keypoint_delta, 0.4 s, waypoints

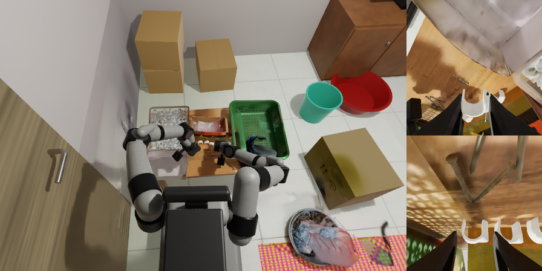R 128 1266 671, 10 82 57, -99 0 16, 38. L -58 1168 576, 6 99 8, -66 -2 75, 27. Camera 1292, 0 86 50, 100 0 0

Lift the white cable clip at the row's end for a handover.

R500500500504500499496500501 L463500535488497505505496548
